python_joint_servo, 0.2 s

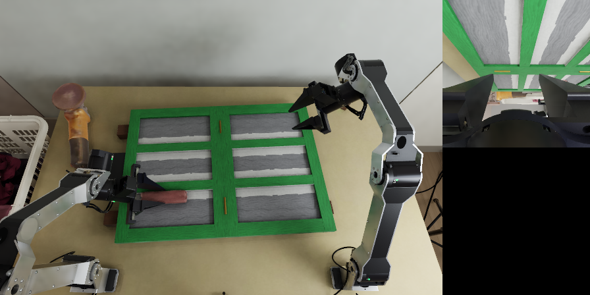R joints 2 129 120 -83 -46 -93, 428 -211 153, -4 70 -71, -100 -5 0, 60. L joints -2 83 34 -28 55 75, 215 184 70, 5 -82 -57, 100 6 -1, 38. Camera -1 15 810, 45 -1 -89, 0 -100 1
right.servo_j([0.041, 2.245, 2.095, -1.446, -0.807, -1.622])
right.gripper.move(0.060)
left.servo_j([-0.043, 1.454, 0.592, -0.490, 0.956, 1.304])
left.gripper.move(0.038)

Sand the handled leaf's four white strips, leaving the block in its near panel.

left.servo_j([-0.122, 1.448, 0.575, -0.388, 0.931, 1.198])
left.gripper.move(0.000)
